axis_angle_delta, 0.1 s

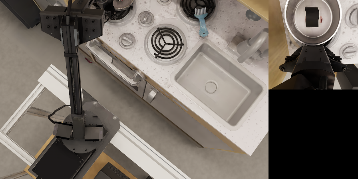R 310 198 36, 0 0 -100, -5 -100 0, 38. Camera 66 -104 842, 13 10 -99, 61 -79 0

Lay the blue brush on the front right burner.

position: 0.0 0.0 0.0; gripper: 4.2
